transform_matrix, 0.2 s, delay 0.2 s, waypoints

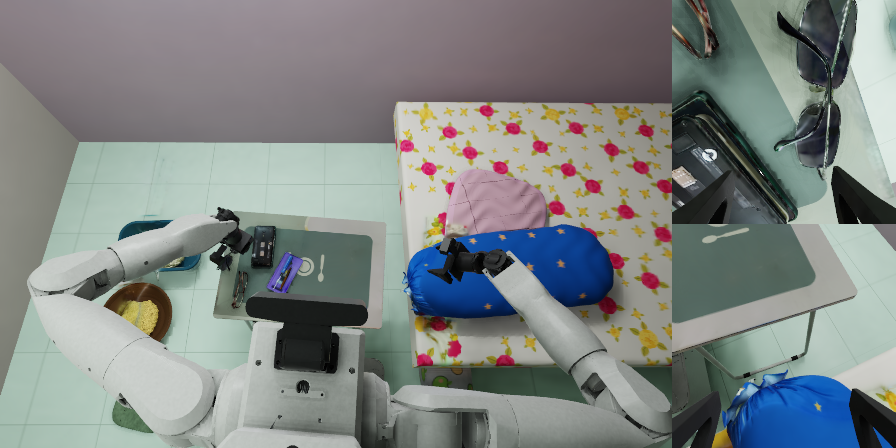R 450 -346 181, 25 66 -70, 94 -35 0, 80. L 492 311 69, 2 0 -100, 44 90 0, 59. Camera 34 -45 1362, 40 2 -92, 7 -100 1
right matrix: 0.242 0.937 0.251 0.450 0.660 -0.349 0.665 -0.346 0.711 0.005 -0.703 0.181; gripper: 0.080
left matrix: -0.898 0.440 0.016 0.492 0.440 0.898 -0.003 0.311 -0.015 0.005 -1.000 0.069; gripper: 0.059

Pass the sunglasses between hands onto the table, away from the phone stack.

right matrix: 0.245 0.937 0.251 0.450 0.661 -0.351 0.663 -0.346 0.709 0.003 -0.705 0.181
left matrix: -0.899 0.437 0.007 0.496 0.437 0.900 -0.005 0.327 -0.009 -0.001 -1.000 0.062; gripper: 0.060
